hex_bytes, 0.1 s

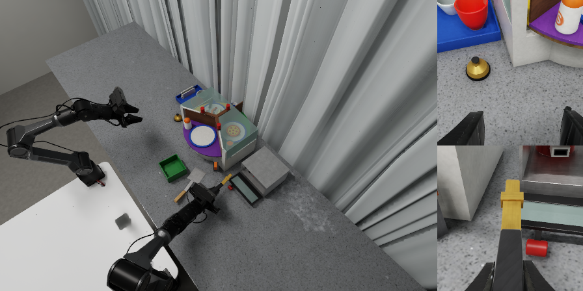R -15 999 415, 59 39 71, 77 2 -64, 14. L -346 857 701, 73 59 34, 42 1 -91, 49. Camera 1065, 0 84 54, 100 0 0

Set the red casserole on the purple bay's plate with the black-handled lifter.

8378898607C67F581AFFF8008008008008008007F3
